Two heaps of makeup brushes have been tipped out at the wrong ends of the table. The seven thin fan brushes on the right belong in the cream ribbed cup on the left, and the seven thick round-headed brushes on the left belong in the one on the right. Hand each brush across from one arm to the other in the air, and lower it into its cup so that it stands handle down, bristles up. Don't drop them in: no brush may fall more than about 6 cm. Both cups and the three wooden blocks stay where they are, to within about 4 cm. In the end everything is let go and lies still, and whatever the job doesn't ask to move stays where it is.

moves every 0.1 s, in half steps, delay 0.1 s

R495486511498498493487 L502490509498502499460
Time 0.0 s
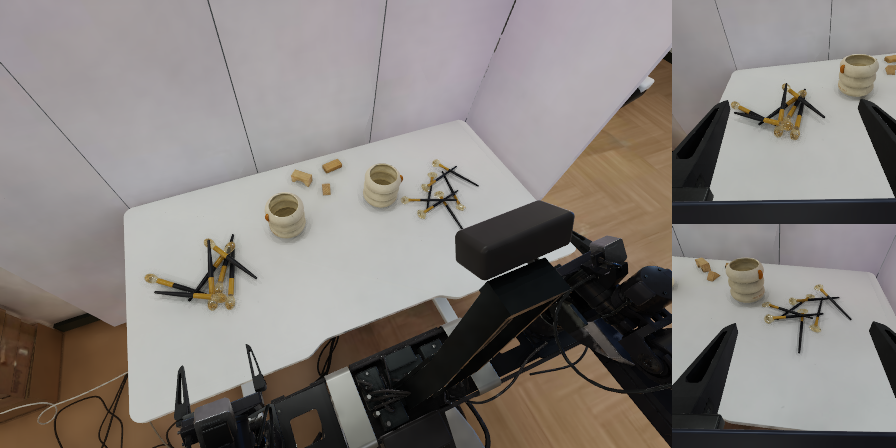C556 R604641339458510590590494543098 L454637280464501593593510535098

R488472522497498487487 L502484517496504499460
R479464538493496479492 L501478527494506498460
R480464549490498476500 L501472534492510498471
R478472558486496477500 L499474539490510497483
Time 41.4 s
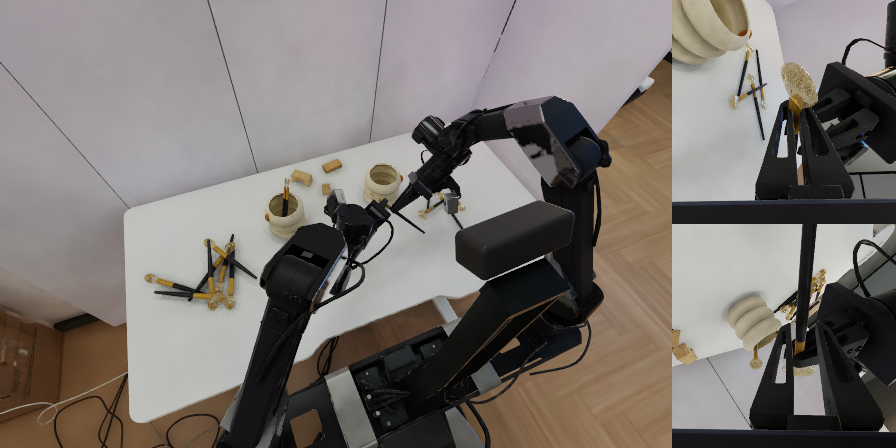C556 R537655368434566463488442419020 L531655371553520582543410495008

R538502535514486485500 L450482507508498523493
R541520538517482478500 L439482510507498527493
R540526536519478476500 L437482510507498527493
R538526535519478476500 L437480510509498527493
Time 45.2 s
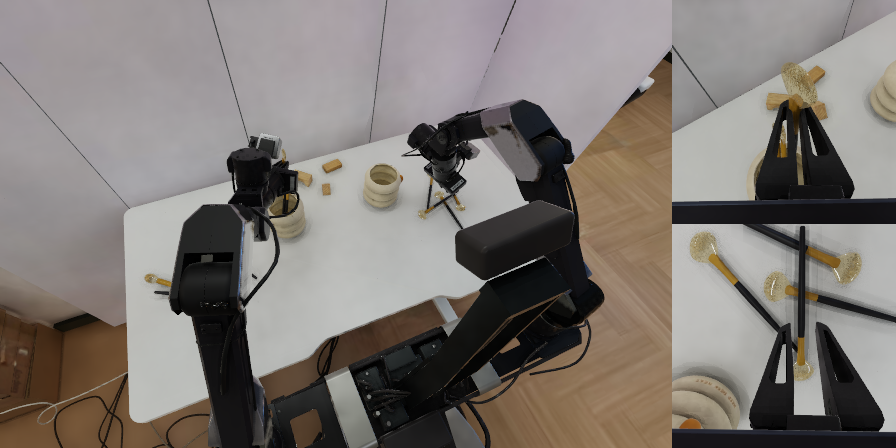C556 R579681403532592523557501418020 L472641390520535592597504477008

hold
R501514498494500507500 L500520500498500501493
R499528496490500514500 L502542501493500502493
R502544492483502522500 L502566499489500501493
R505554491480502526500 L505580497487500503493
R508556494482502520500 L505582497486500505493
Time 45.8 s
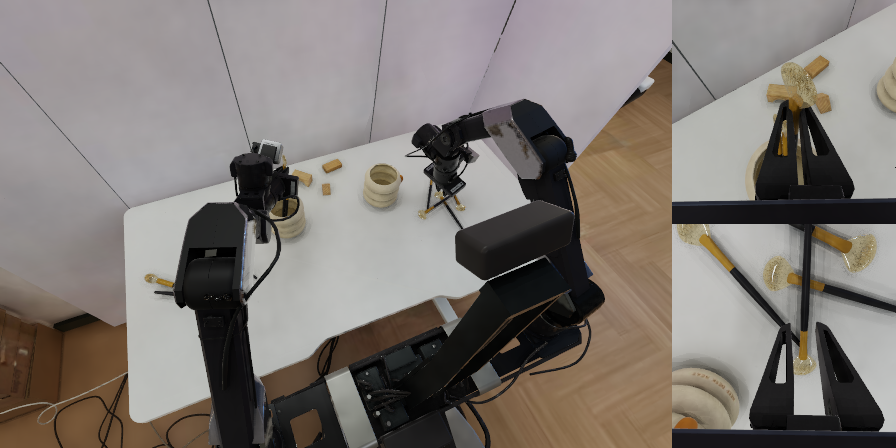C556 R578687403518597515558502419020 L471650390518540590598504478008

R508552494486502515500 L507578498489500503493
R505546497492502508500 L509568498491500504493
R507540498 L507564498491502504493
R504536499 L507554498491502502493
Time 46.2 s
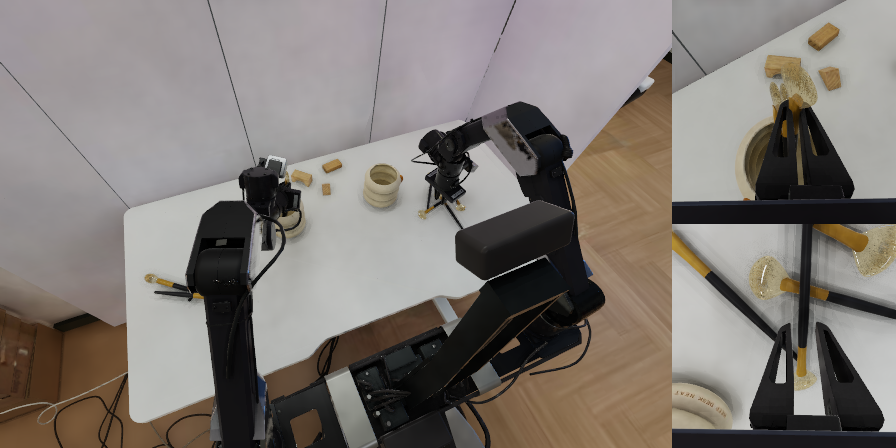C556 R579696402512599510557501418020 L471663391516546587598506479008

R506534500 L507546498492500500493
R504524499498500501480 L507526498496500501515
R503512497498500501480 L508510500500502500516
R501506498498502501492 L506500500500502500512
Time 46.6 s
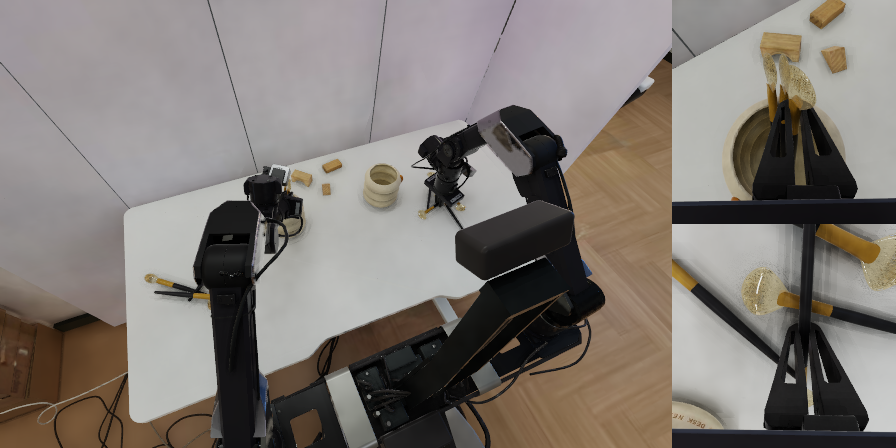C556 R579699403512599509558501418007 L471670390516549585598506479020

R501506498498502501494 L507500498
R501506498498500501494 L507500498
R501508496498500501494 L506500500
R501506498 L504498499
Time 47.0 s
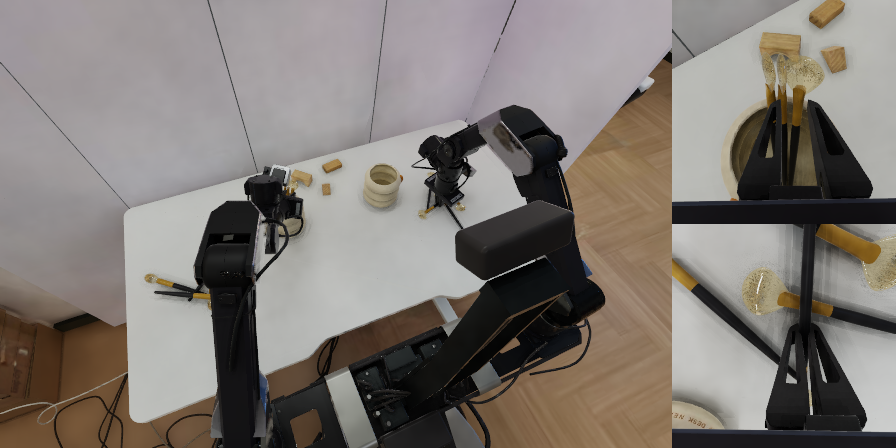C556 R579699403511599509558501418007 L471670390516550585597506478022

R501492498 L501490490
R501480498 L497478481
R500462500 L494464469
R499444504 L491458464
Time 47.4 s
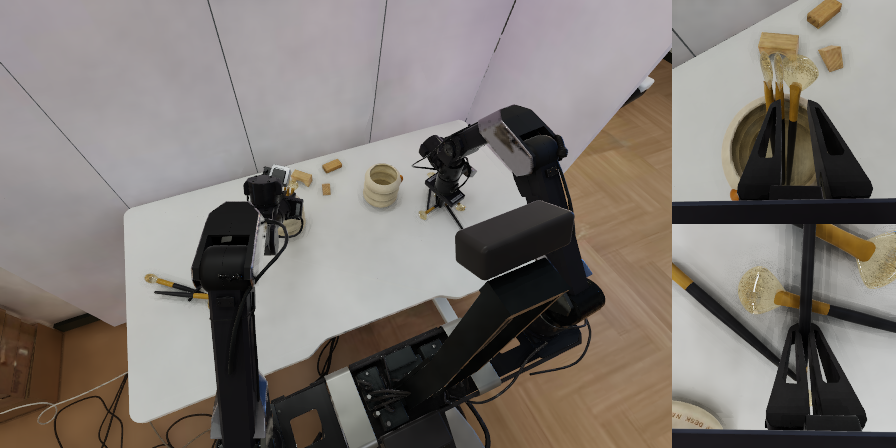C556 R580698401512599506557499418007 L471666387516550585597506478022

R498442508 L491462466
R498448508 L489468472
R499470504 L492484483
R499484504 L496494493
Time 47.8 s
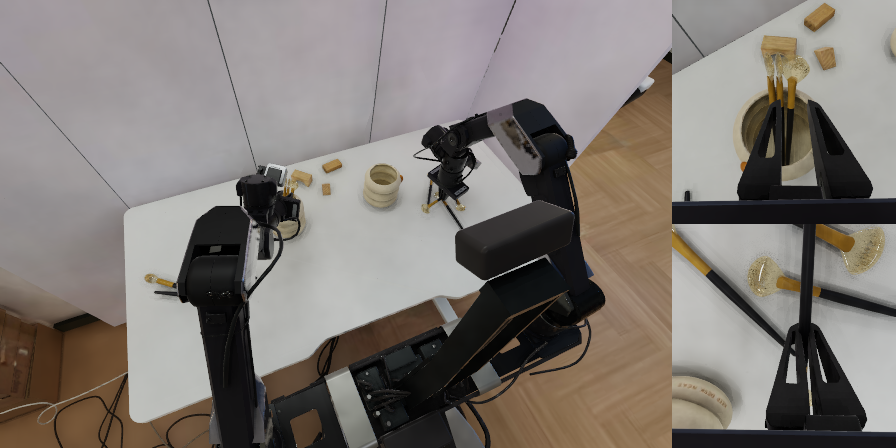C556 R579690402511599508557500418007 L471660382516549586597506478022

R499490502
R499492502 L497504497
R499492502 L496504499
R499492502
